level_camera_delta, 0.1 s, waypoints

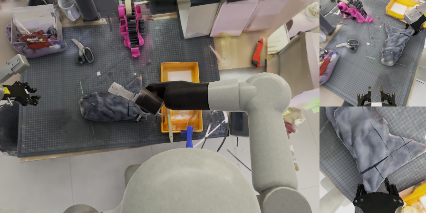R -76 1028 247, -17 98 10, 51 0 86, 50. L -447 871 280, 36 90 24, 55 0 -84, 24. Camera 1066, 0 97 26, 100 0 0

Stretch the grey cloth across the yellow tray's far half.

R497488500501500501460 L500501500499499499501
